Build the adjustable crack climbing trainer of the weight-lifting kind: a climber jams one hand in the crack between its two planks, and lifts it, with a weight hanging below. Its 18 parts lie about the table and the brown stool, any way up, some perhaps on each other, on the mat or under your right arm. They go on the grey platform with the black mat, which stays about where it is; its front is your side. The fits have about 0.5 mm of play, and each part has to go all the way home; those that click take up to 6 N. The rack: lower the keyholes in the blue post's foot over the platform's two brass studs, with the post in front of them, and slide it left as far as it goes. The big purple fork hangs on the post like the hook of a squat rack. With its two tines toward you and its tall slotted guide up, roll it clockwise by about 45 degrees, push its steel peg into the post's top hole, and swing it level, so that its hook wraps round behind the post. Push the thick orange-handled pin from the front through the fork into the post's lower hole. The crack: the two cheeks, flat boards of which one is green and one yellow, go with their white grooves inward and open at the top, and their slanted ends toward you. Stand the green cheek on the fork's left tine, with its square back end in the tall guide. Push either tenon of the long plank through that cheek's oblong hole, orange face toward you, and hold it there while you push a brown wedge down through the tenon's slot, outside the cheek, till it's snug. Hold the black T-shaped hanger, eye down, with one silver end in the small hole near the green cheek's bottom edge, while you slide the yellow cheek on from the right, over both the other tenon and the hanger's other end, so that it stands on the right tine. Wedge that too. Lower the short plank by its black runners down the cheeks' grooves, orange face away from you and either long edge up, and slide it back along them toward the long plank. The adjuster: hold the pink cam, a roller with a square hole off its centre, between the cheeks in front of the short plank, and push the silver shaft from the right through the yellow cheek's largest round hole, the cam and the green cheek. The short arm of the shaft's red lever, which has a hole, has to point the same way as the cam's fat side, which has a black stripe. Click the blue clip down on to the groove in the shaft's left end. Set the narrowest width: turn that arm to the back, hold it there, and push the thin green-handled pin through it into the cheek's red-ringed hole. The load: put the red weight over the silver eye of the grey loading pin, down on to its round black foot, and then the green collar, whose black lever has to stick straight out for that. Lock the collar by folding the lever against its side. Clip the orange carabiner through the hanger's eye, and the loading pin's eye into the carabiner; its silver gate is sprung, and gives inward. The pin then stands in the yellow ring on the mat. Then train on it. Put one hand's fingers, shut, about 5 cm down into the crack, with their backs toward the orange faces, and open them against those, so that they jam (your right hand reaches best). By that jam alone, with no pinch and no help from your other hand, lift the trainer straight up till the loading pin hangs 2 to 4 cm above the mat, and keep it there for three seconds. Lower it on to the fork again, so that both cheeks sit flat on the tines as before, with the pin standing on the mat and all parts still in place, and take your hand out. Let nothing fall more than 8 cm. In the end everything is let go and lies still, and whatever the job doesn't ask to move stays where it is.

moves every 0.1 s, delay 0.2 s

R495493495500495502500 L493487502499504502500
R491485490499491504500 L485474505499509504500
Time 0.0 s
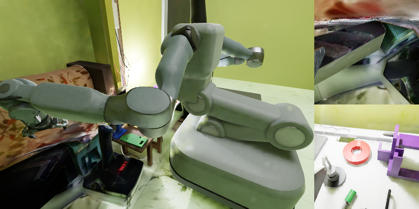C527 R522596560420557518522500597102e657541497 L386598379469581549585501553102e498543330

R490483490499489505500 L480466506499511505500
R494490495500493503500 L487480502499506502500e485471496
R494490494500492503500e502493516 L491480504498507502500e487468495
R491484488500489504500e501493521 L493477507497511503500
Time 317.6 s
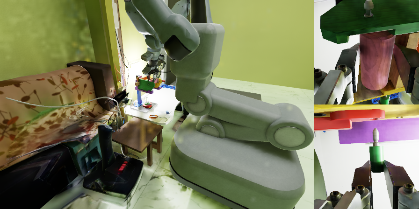C527 R502581525486597479416500554013e567437547 L490581499490593537419471550034e465446417

R499501495
R499501497
R498501497
R498501496
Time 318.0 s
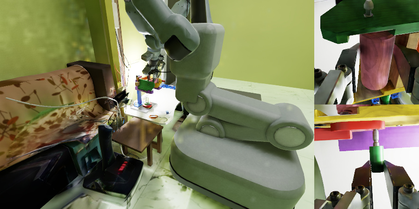C527 R500582523485597479416499554013e566437547 L490581499490593537419471550034e465446417

R498500497
R498500497
R498500497
R497500496
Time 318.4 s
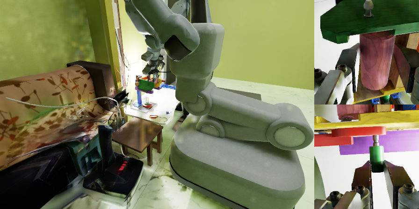C527 R500582522486597479416499554013e565437547 L490581499490593537419471550034e465446417

R497500496
R498500497
R498501497
R498501497
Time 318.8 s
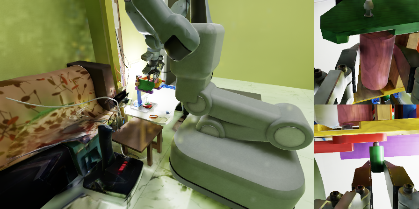C527 R499582520486597479416499554013e564437547 L490581499490593537419471550034e465446417

R498500497
R498500498
R498500497
R498500498
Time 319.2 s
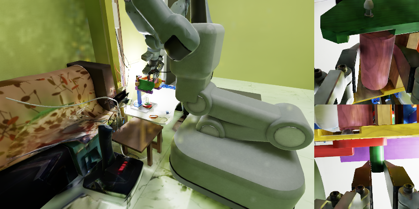C527 R498582519486597479416499554013e563437546 L490581499490593537419471550034e465446417

R498500498
R498500498
R498500498
R498500498
R498500498
R498500498
R498500498
R498500498
R498500498
R498500498
R498500498
R498500498
R499500499500500500515
R500500500500500500515
R501494501500500500512
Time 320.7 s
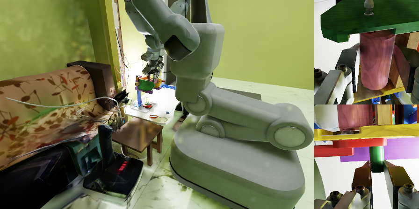C527 R498582519486597479416499554014e563437546 L489581499490593537419471550034e465446417

R502488503
R502483505
R503480506
R501487504
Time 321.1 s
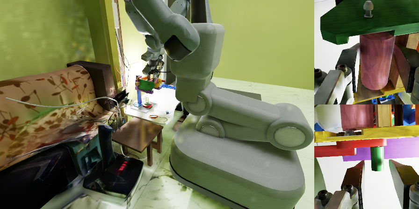C527 R499579520486597479416500554027e565436545 L489581499490593537419471550034e465446417

R499496502
R500500501
hold
L500500500501500500514
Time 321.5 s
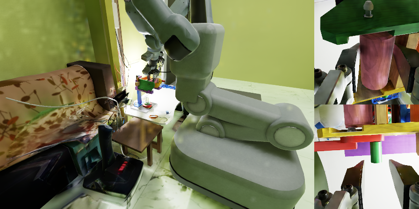C527 R499575521486597480416499554027e570434543 L489581499490593537419471550034e465446417

L500500500501500500506
hold
hold
hold
hold
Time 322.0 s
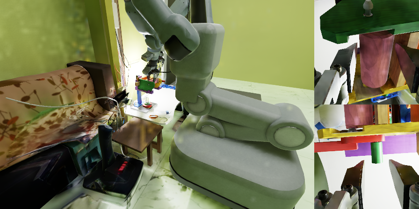C527 R499575521486597480416499554027e570434543 L490581499490592537419471550040e465446416

L500495498
L501490496
L502478491
L504471488
L503478478498496499495
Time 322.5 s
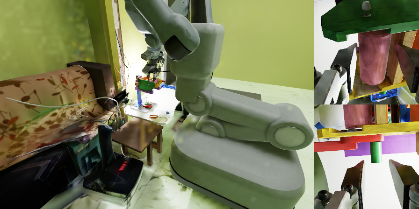C527 R499575521486597480416499554027e570434543 L490578498490592537419471550039e466445413

L502489468496492497495e522483472
L502495466496491496500e525483475
R496496492494503502500 L505505470496489496500
R493491484488505504500 L511515471494487495500
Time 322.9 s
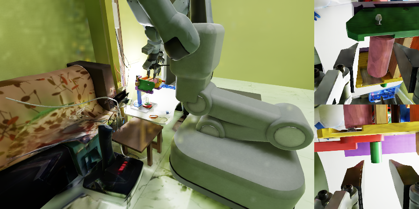C527 R499575521486597480416499554027e570434544 L490571488490594533414475544036e472439402

R494493489491504503500 L510514479495492497500
R495494491492504502540 L512518488496493497500e503497523
R494492487490505502540 L516526490495490496500e495503537
R494493487491505503540 L517528489495491496500
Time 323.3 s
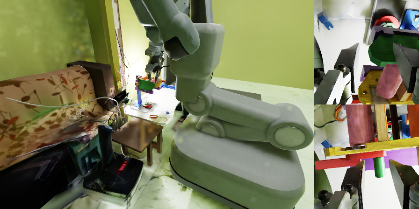C527 R497572516481593469419503558032e574437548 L494576479491596526407482532035e476437403

R495493488491504503540 L519528493496492495500
R495493486490504503534 L520531495495491495500e471529538
R495492486490505503521 L519532497495491496500e463539537
R495493486490505502508 L523532502497493495500
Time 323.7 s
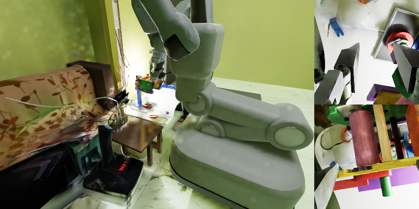C527 R495569511475587458423508563087e578440552 L499587476493598519402489519035e472440418

R495493486490505502500 L522532505497494496500
R495493486490505503500 L519531505496493497500e473550534
R495493486490505503500 L517531507497494497500e467559527
R496493485490504502500 L523532509498494495500
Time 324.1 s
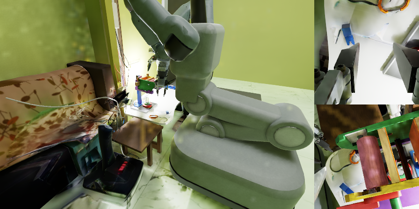C527 R492565506468579448427515567101e581444557 L506599476495599514401494508035e462455434

R496494487491504502500 L519529510498495497500
R498496491494503502500 L511518506498497498500e483543509
R500499496497501501500 L508514506499498498500e479547499
L512515507499497497500
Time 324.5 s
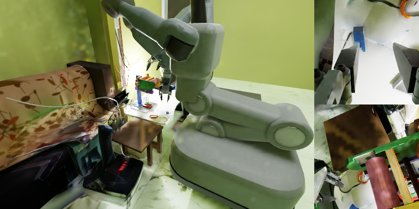C527 R490563501462570440431521569101e584449561 L513612480497599510400497501035e454475445

L511514507
L508511506499498499500e490537500
L506509504e485543492
L509508504
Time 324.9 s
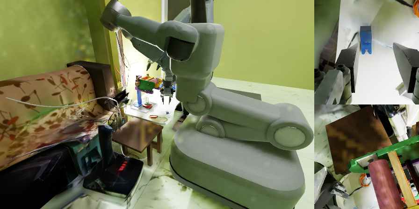C527 R490563500462570439431522569101e585450562 L516616482498600509400499498035e450487446

L507506504
L504505503500499499500e493529492
L503505502e491537488
L507505502
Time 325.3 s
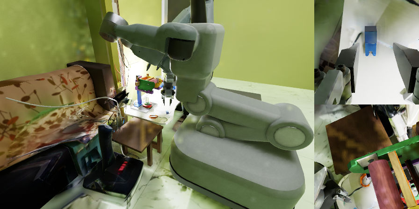C527 R490563500462570439431522569101e584450562 L517619483499600509400499497035e447498445

L506504504500499499500
L502502503e498519495
L501500502e497516493
L503500501
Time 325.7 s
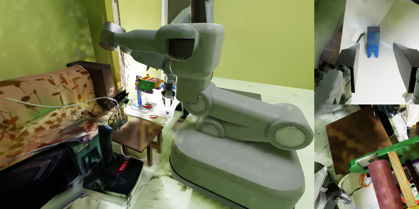C527 R490563500462570439431522569101e584450562 L518621484499600508400500495035e445507442

L502499501
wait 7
L500512501
L500521502500501500500
L498523501e499536491
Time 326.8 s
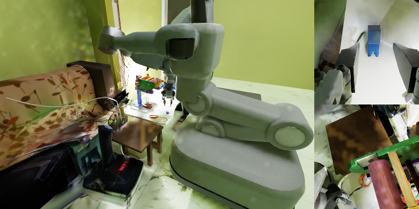C527 R490563500462570439431522569101e584450562 L519622484500600509400500495035e444512440

L498518501e498539486
L501512500
L500509502
L498509502
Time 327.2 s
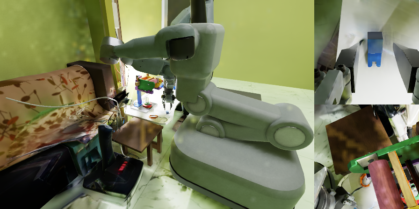C527 R490563500462570439431522569101e584450562 L519629484500600508400500496035e444522438

L498509500e501521491
L499508500e501522489
L500508500
L499507502
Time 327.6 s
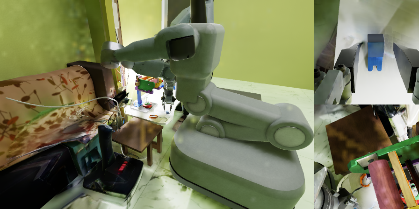C527 R490563500462570439431522569101e584450562 L519632485500600508400500496035e445527436

L498508501
L499506500
L499503500499501500465e501508496
L499501500500501500465e500507496
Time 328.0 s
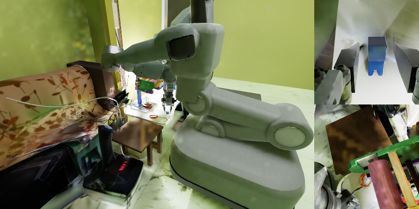C527 R490563500462570439431522569101e584450562 L519635485500600508400500496035e445531435

L498501501500499500476
L498500500500499500484
L499500500500500500484
L498501501500500501484
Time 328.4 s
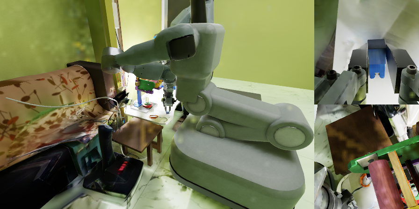C527 R490563500462570439431522569101e584450562 L519635485500600508400501496018e445533434

L498501501
L499500500
hold
hold
hold
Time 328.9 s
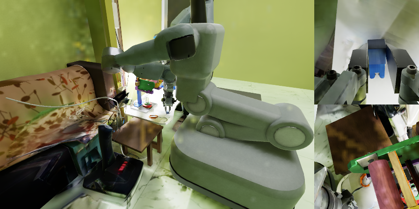C527 R490563500462570439431522569101e584450562 L519635485500600508400500497018e445532435

L499497500
L499493500
L499482501
L499475502
L498466489500494495490
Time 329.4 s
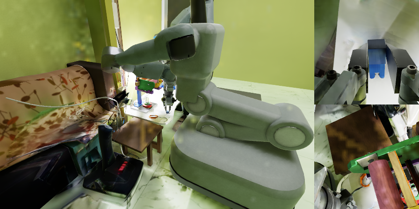C527 R490563500462570439431522569101e584450562 L519633485500600507400500496018e445531434

L498461475498488490490
L497460472498486488490
L498461475499486488490
L496465478498485488490
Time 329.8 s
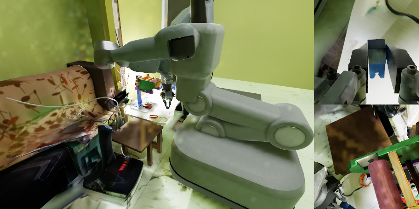C527 R490563500462570439431522569101e584450562 L519620477509600505402509485018e441524423

L497469480498485488490
L494474484498486489490
L494478485498486489490
L493482488498485489490
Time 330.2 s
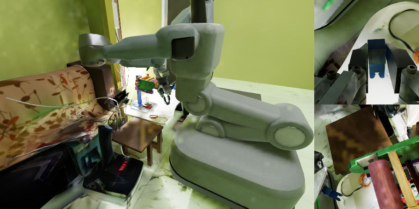C527 R490563500462570439431522569101e584450562 L518607468526597504410525464018e438517400

L493484489498485488490
L491486491498486488490
L489487492497485489490
L488488493497485489490
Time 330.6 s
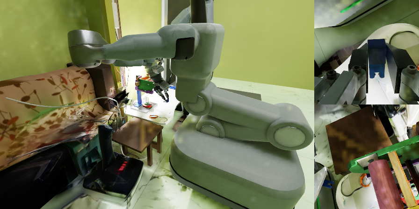C527 R490563500462570439431522569101e584450562 L517599462541591507426538445018e442513379

L487488493497485488490
L486489494497484488490
L485490495497484489490
L485491495497485489490
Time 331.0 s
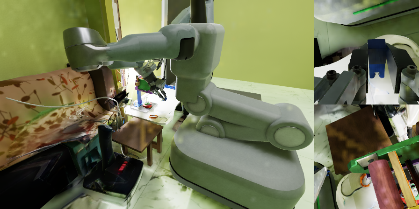C527 R490563500462570439431522569101e584450562 L513594458555583513446547430018e449512363

L485491496497485488490
L484491496497485488490
L483492496497485489490e520505476
L483492496497484489490e520505478
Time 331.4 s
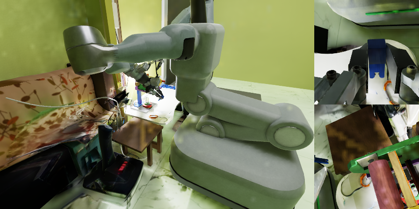C527 R490563500462570439431522569101e584450562 L509589456565573522471550419018e456511352

L485492497497484488490
L485492497497485488490
L485492497496485488490
L484491499496485488490
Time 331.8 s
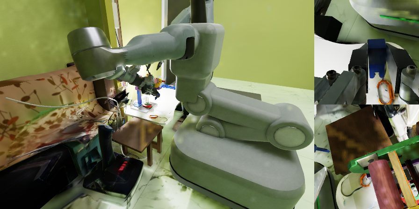C527 R490563500462570439431522569101e584450562 L503585455571562534499550413018e464512344

L484491502496485489490
L485491504496485489490
L486489505497485488490
L485489508497485488490
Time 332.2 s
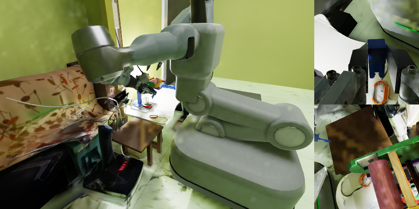C527 R490563500462570439431522569101e584450562 L498580455572551546525543413018e469511339

L485489510496485488490
L486487515496485488490
L487487518497485488490
L490488525497485489490
